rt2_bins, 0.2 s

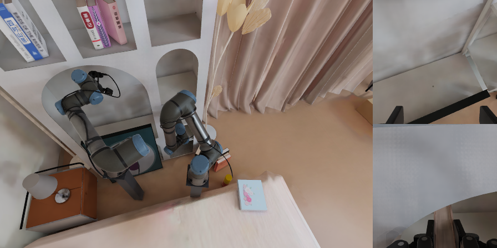R 518 -47 912, 88 34 -33, 36 -93 -1, 25. L 373 375 1215, 46 1 -89, 2 -100 0, 88. Camera -476 -264 2142, 57 5 -82, 9 -100 0

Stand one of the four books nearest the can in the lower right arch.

0 127 127 132 128 129 130 138 128 128 128 128 128 128 0
